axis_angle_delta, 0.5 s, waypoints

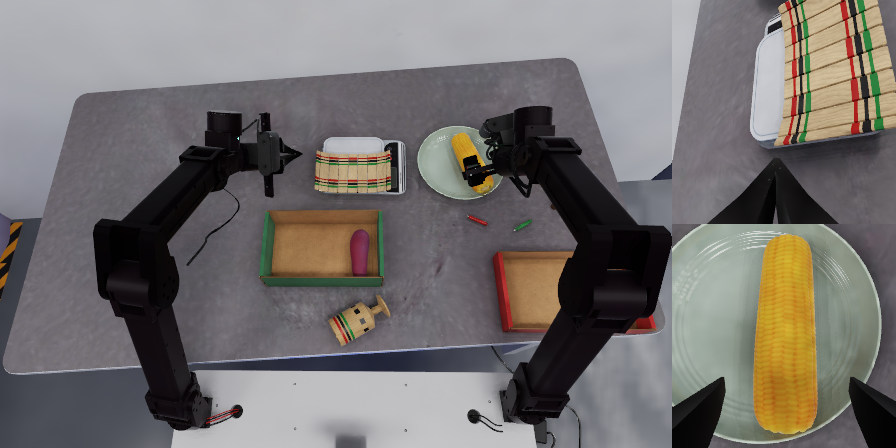R 477 -307 87, 48 14 -87, 26 -96 -1, 74. L 512 106 115, 40 -72 -57, -80 3 -59, 0. Camera 0 -14 878, 41 4 -91, -2 -100 -5

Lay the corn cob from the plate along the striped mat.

right position: 3.3 1.0 -5.5; rotation: -0.30 -0.58 -0.75 1.7; gripper: 7.6
left position: 0.0 0.0 0.0
